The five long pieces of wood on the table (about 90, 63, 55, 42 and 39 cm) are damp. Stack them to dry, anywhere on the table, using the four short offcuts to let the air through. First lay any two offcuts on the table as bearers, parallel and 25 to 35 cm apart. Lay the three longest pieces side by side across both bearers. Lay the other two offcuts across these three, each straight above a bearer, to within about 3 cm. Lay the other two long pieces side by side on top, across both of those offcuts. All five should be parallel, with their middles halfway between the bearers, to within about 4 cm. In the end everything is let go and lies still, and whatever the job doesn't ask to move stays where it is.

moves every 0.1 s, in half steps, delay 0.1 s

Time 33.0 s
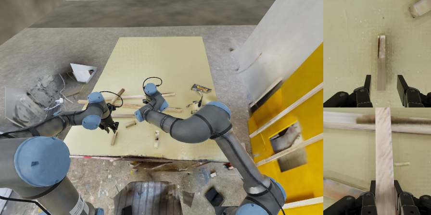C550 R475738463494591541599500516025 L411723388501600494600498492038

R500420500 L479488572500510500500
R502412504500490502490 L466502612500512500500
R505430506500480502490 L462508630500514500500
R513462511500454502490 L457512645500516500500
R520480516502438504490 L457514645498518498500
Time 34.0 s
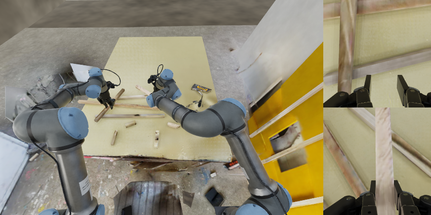C550 R481724468462590522556503583025 L395723446501600495595498469038

R526560518498418504490 L460514630500516498500
R521566512498440504490 L471514597498512498500
R517560508498458502490 L478512568500508498500
R508540503498482500490 L491510529
R506526503500492500490 L493506513
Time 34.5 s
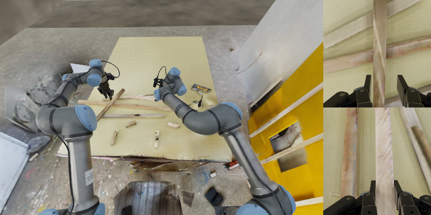C550 R484736471454589502514505599025 L389724467501600495592497461038

R502510500 L498506498
R502506500 L498506498
R502504500 L498506500
R502504500 L498506500
R502504500 L498506500
R502504500 L498506498
L498506498
L500506498
L500504498
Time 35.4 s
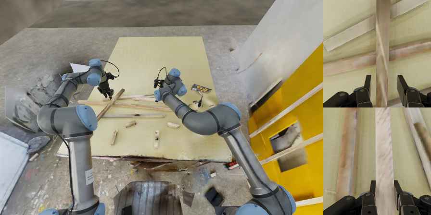C550 R485737471454589502514505599025 L389725467501600494592497461038

L500504498
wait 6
R498502498
R496504496
R496514496
R496522498
R498528498
R498530498
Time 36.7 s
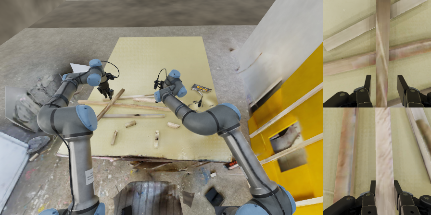C550 R485741470454589502514505599025 L389725467501600494592497461038

R498522498
R498514500
R498504500
hold
hold
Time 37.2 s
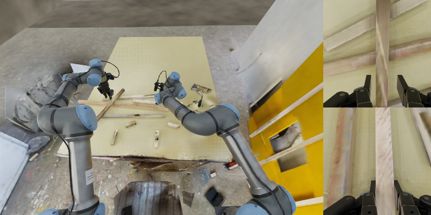C550 R485744470454589502514506599025 L389725467501600494592497461038

hold
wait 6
R500502500500500498518 L500506498500500502493
R500502500500500498518 L501512494498500502493
R500496500500500500518 L502538496498500502493
R500488500500500500512 L504558498
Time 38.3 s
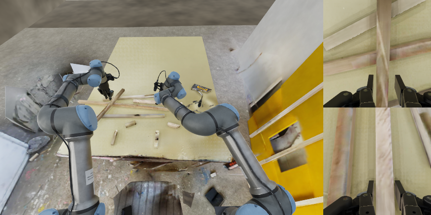C550 R484744470455589502514505599043 L389727466500600494592497461031

R500460500 L502580500
R502432500 L502578500
R498410502 L502556500
R498412500 L502534498
R498434502 L502512498
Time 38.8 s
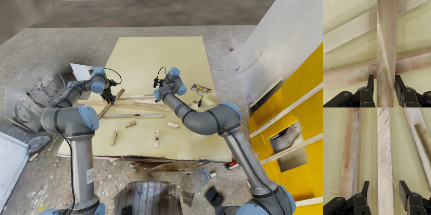C550 R484732470455589501514506599043 L389741466500600494592497461031

R500458500 L502506500
R500480502
R500488500
R500492502
R500494500
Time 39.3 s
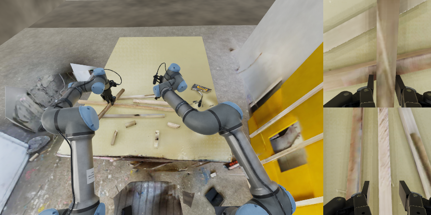C550 R484727470455589501514506599043 L389742466500600493592497461031

R500494500
R502496500
R500494500
R500494500
R500496500
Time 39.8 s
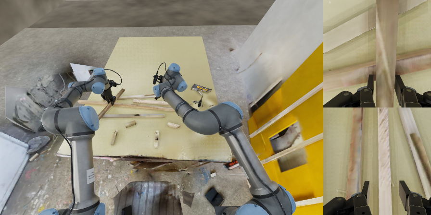C550 R484727470455589501514506599043 L389742466500600494592497461031

R500496500
R500496500
hold
hold
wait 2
L500500500500500500469
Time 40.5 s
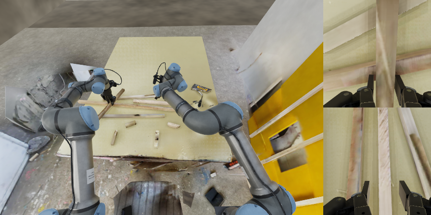C550 R484727470455589502514505599043 L389742466500600494592497461031

L500498500500500500469
L500498500500500500470
L500498500500500500475
L500498500502500500475
L500498500502500500475
hold
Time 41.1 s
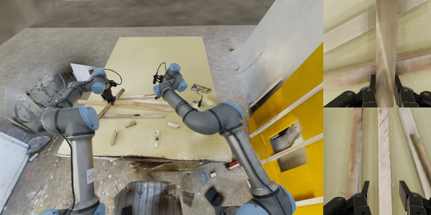C550 R484727470455589502514505599043 L389742466500600494592498461025

R504490496 L500488498
R509480491 L500476498
R529442467499502494500 L500438498
R547410445499504490500 L498404500
R572382413499508486500 L490394483500514498490
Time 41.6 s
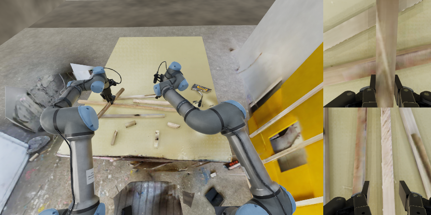C550 R489718465458591502515505599043 L389734465500600494592497461025

R581380398498508484500 L484412461502526498490
R592408385498510482500 L468448417502552498490
R592434385498510480500 L457470386504568498490
R593464383498510482500 L444490359502586496490
R591470383498510482500 L444496351501590494490
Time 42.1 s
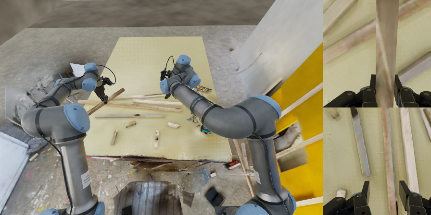C550 R509698440471596503523504597043 L382722446500600495569496427025

R593478383498510482500 L444526353499590494490
R591478383498510480500 L446548358500586496490
R594478385496510480500 L458570394500566498490
R593478383496510480500 L470572420500548498490
R593476383496510482500 L484554463500522498490
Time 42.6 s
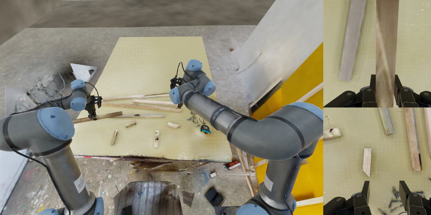C550 R530693413486599503531502595043 L372733419500600494516494401025

R593478383496510482500 L492534481500510500490
R588480389495510484500 L498512498
R583482398495508484500 L500508496
R559486424497506488500
R541490448497504490500
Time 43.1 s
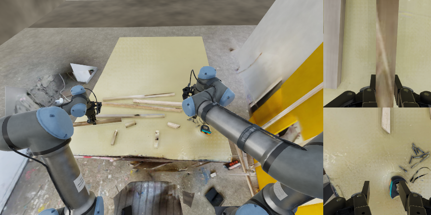C550 R549688389498600501538500593043 L371737416500600494511494401025

R518496476
R509498489
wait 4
L500502500
L502504498
L502516498
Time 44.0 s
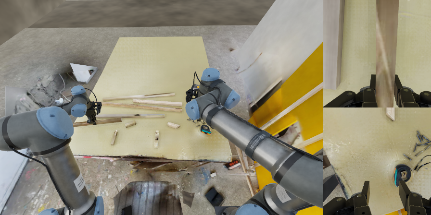C550 R552687386500600500539500592043 L371738416500600494511494401025

L502526498
L500532500
L500532500
L500522500
L500514500
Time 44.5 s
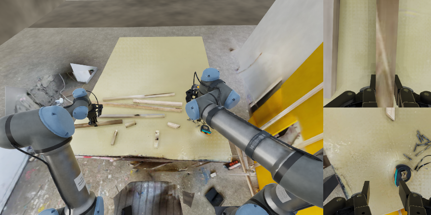C550 R552687386500600500539500592043 L371744416500600494511494401025

L500504500
hold
hold
hold
L500502500500500498518
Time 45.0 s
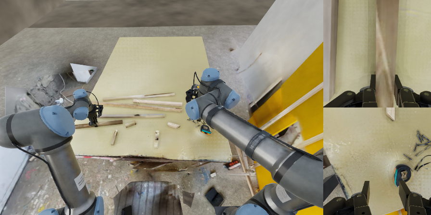C550 R552687386500600500539500592043 L371744416500600494511494401025

L500504500500500498518
L500494500500500498518
L498482500500500500512
L498442500
L498408504
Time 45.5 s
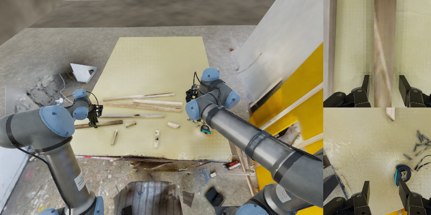C550 R552687386500600500539500592043 L371742415501600493511493401043

L512396517504500498500
L525408530504500496500
L556444561505500489500
L576472583507502487500
L598498605510502481500
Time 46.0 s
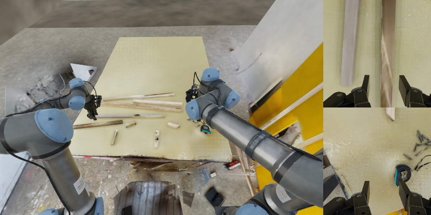C550 R552687386500600500539500592043 L379725424506600496510496401043

L605502611510502481500
L611504614510502479500
L611504614508504481500
L609504614508504479500
L609504614508502481500
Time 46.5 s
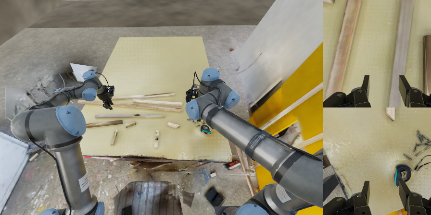C550 R552687386500600500539500592043 L404726450521598503508502400043

L609506612510502479500
L611508612510502481500
L609510614510502479500
L611510614508502479500
L605510607508502479500
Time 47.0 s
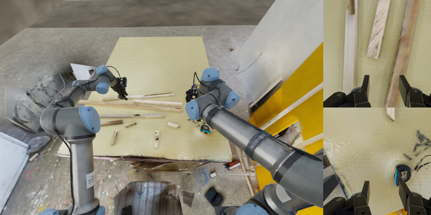C550 R552687386500600500539500592043 L429728476537592510507508401043

L600510601508504481500
L573508575507502487500
L553506555503502492500
L524504524
L511502511
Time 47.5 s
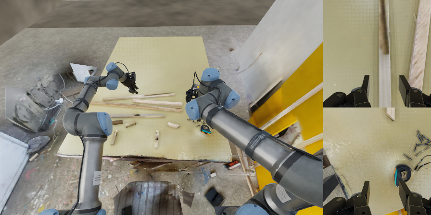C550 R552687386500600500539500592043 L445730492546588513506511401043

hold
hold
L500496502
L500496502
L500496502
hold
